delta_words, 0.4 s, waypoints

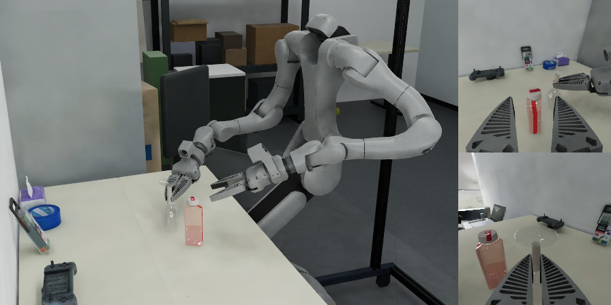R -200 767 1662, -33 33 -89, -94 0 34, 15. L -46 707 1573, -93 37 0, 0 0 100, 83. Camera 898, 0 34 94, 100 0 0

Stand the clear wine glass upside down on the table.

R down 9 away 1 tipaway 0 close 15 L right 0 tipaway 0 close 1
